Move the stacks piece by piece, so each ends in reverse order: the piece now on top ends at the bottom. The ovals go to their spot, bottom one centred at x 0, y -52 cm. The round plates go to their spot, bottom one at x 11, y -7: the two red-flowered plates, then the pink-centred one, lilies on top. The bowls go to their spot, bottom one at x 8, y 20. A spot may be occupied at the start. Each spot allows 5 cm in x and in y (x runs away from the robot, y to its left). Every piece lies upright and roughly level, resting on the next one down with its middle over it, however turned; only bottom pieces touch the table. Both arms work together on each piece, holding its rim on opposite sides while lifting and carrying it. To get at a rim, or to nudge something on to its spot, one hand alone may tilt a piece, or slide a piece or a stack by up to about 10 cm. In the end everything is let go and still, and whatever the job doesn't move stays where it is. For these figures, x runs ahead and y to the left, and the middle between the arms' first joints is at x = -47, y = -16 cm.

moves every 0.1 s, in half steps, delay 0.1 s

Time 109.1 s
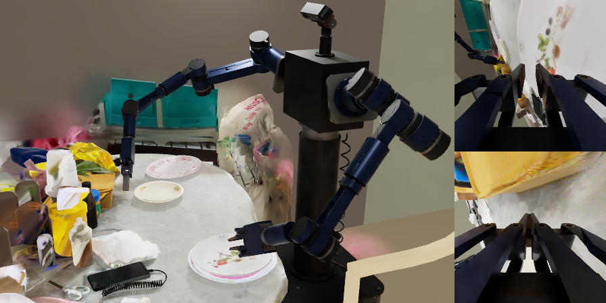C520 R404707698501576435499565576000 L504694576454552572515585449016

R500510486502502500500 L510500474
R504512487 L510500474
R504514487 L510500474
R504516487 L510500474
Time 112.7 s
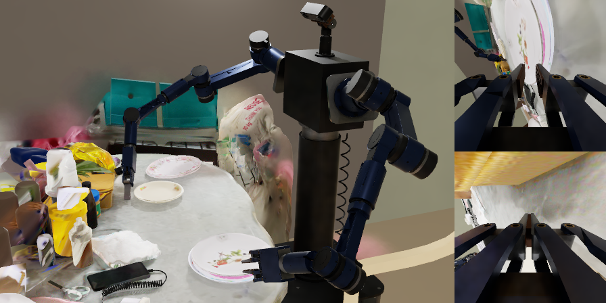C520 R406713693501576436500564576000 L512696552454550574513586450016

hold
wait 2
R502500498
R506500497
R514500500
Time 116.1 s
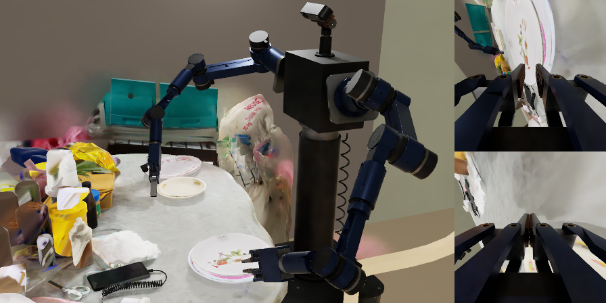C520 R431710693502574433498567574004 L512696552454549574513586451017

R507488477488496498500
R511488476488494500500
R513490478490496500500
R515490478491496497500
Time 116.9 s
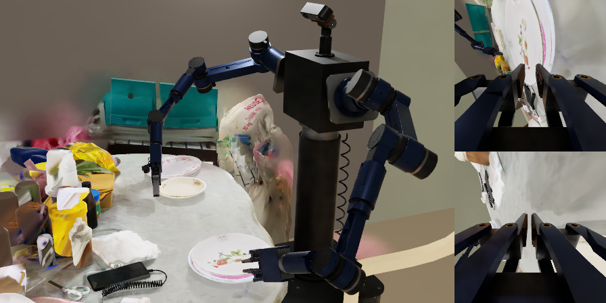C520 R435704683507563423494578563007 L512696552454549574513586451017

R519492479494496499500
R519494479494496499500
R521494479494494499500
R521496479496496499500
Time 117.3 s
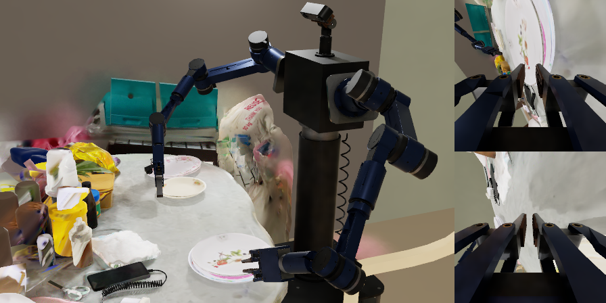C520 R439703678510559420493581559009 L512696552454549574513586451017

R519496479496496499500
R521496481496496499505
R521496481496496499505
R523496480496496499500
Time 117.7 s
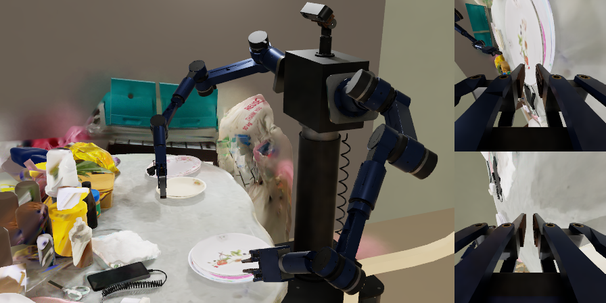C520 R443702674513556418491583555012 L512696552454549574513586451017

R523496480496496499500
R523496480496496501500
R521496481496496501500
R521496481496496499500
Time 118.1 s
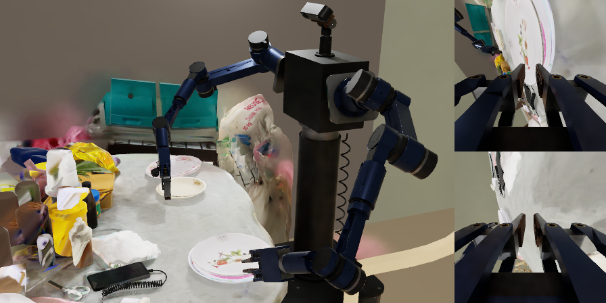C520 R448701670516554417490584553013 L512696552454549574513586451017

R521498481496496499500
R523498478496496499505
R523496478496498499505
R521496481496498499500
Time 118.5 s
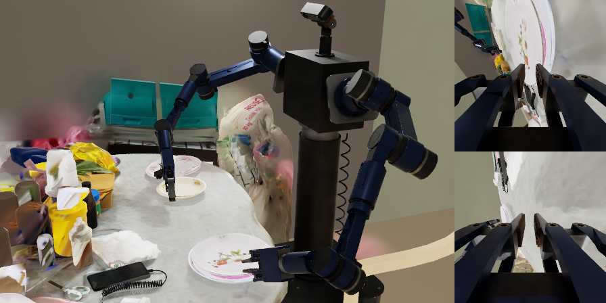C520 R452700666518551416490586550015 L512696552454549574513586451017

R521498481498496500500
R523498478498496500500
R521498479
R519496479498498498500
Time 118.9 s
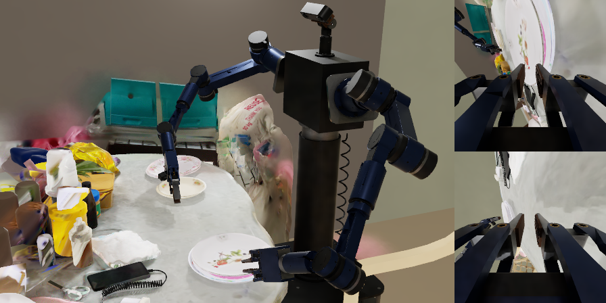C520 R456700662520549415489587548016 L512696552454549574513586451017

R521496481496496499500
R521498479
R521498479
R521498479
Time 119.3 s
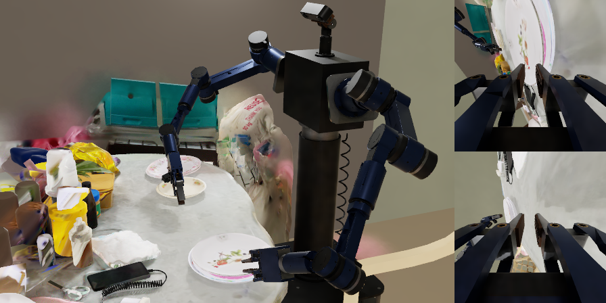C520 R460699658522548415489588546016 L512696552454549574513586451017

R519498479
R521498477
R521498477
R521498479
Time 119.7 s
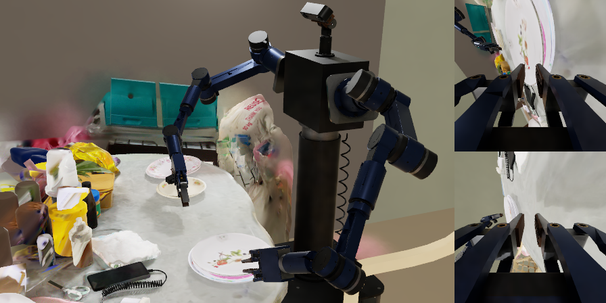C520 R464699653522547415489588546016 L512696552454549574513586451017

R521498479
R519498477
R519498477
R521498477
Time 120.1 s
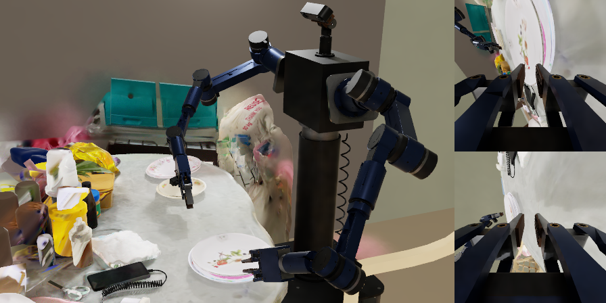C520 R468699649522547415489588546016 L512696552454549574513586451017

R521498479
R521498479
R519498477
R519498477
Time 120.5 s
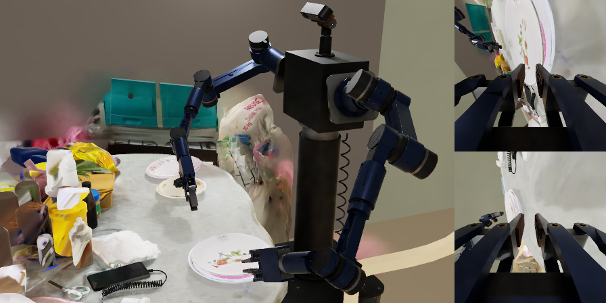C520 R473698644522548415489588546016 L512696552454549574513586451017

R519498479
R521498479
R521498477500502498500
R521498477
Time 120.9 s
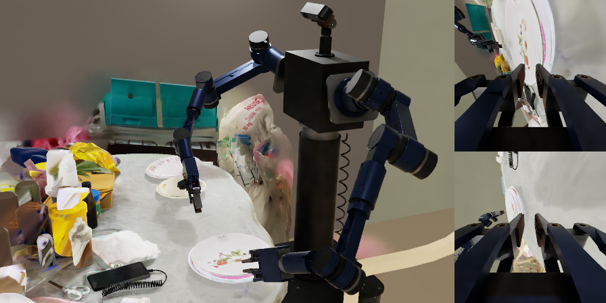C520 R476698640522547415489588546016 L512696552454549574513586451017

R521498479
R519498479
R519498477
R521498477
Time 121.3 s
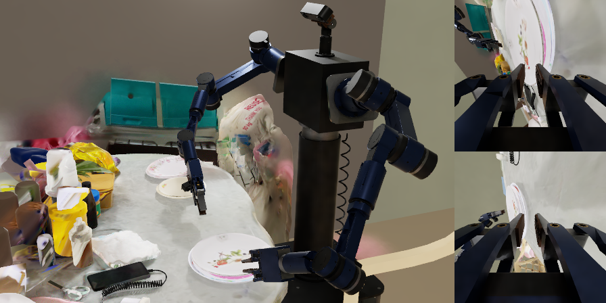C520 R480698635521547415490588546016 L512696552454549574513586451017

R521498479
R519498479
R521498477
R521498477
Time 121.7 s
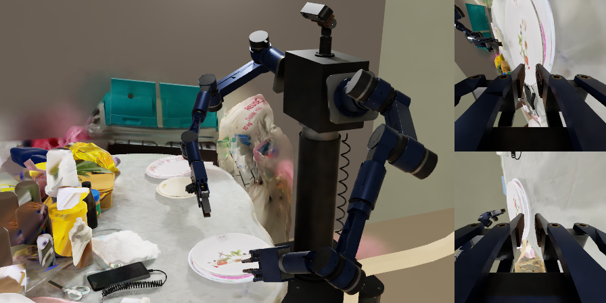C520 R484697631521547415490588546016 L512696552454549574513586451017

R521498479
R521498479
R521498477498498500500
R521498477
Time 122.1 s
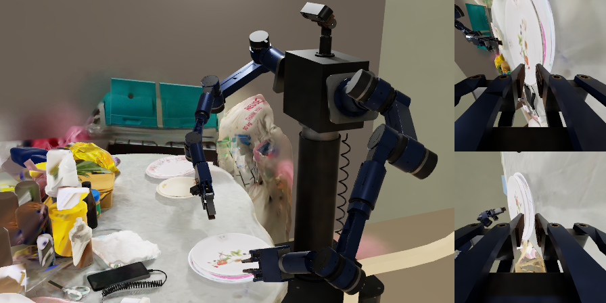C520 R487697626521547414489588546016 L512696552454549574513586451017

R519498479
R512498486
R510498488
R512500486
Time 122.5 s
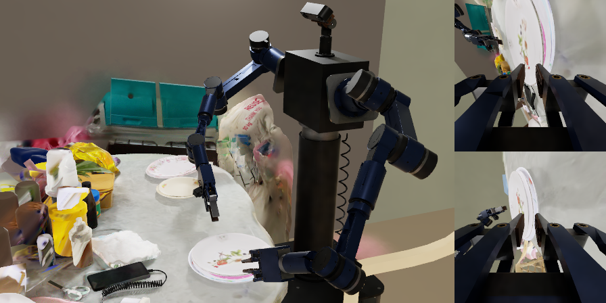C520 R490697622522547414490588545016 L512696552454549574513586451017

R514500484
R514500484
R512498486
R512498488
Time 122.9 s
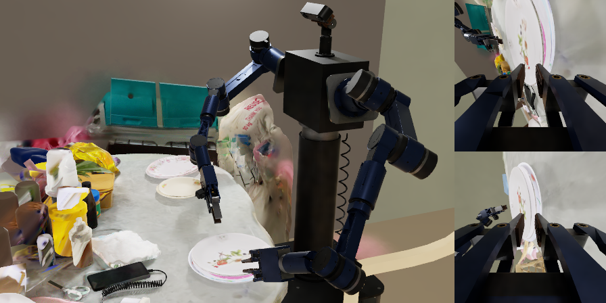C520 R492697619522547414490588545016 L512696552454549574513586451017

R509500491
R507500491
R505500491
R507500491
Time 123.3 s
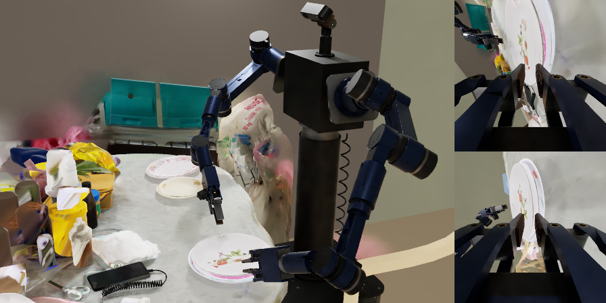C520 R494697617522547414489588545016 L512696552454549574513586451017

R507500491
R505500491
R503500493
R503500493
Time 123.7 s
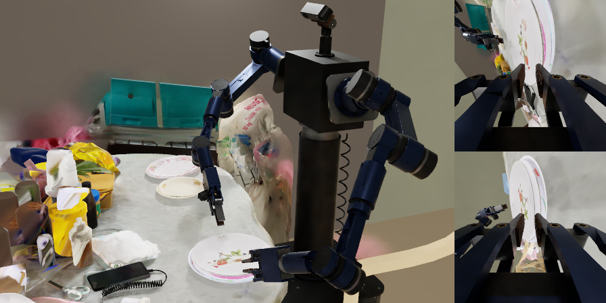C520 R494697616522547414489588546016 L512696552454549574513586451017

R505500493
R505500495
R503500495
R501500496
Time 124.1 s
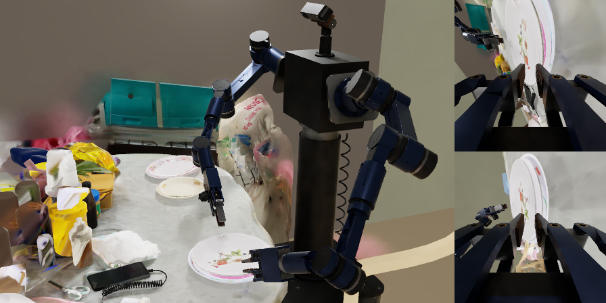C520 R495697615522547414489588546016 L512696552454549574513586451017

R503500495
R503500495
R505500495
R503500495
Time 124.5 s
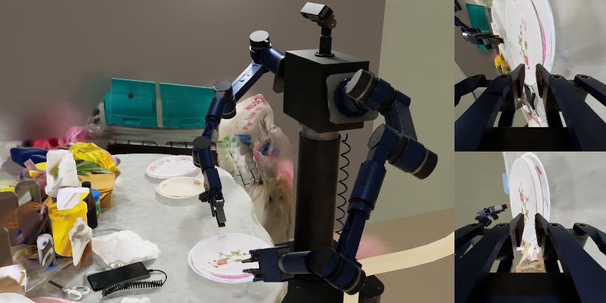C520 R495697614522547414489588546016 L512696552454549574513586451017

R503500495
R503500495
R503500495
R503500495
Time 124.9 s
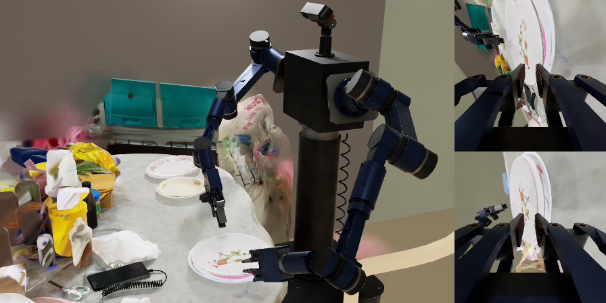C520 R496697613522547414489588546016 L512696552454549574513586451017

hold
hold
hold
hold
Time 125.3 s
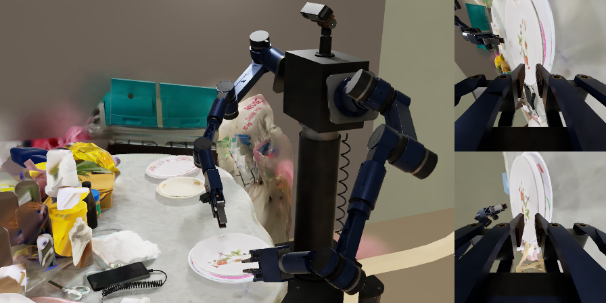C520 R496697613522547414489588546016 L512696552454549574513586451017

R502500500500502500500
R504500497
R509500495498504500500
R513502490498508500500
R515502492500506498500
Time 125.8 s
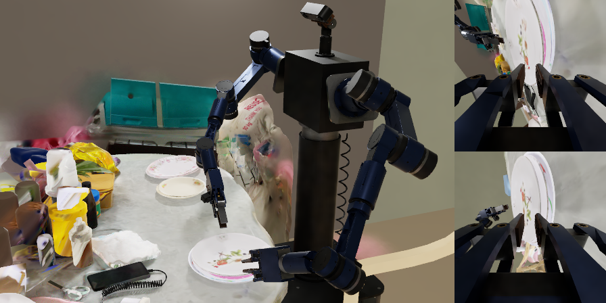C520 R497697612519546413490589545016 L512696552454549574513586451017

R509500495
R509500495498504500500
R509502493498506500500
R513502492500506500500
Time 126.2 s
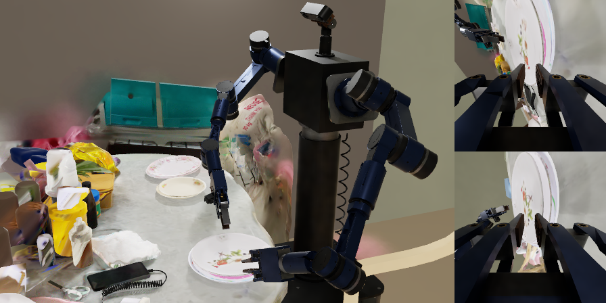C520 R499697610517545412492589545016 L512696552454549574513586451017

R509500493500506500500
R509500495
R507504495
R505506495500502500500
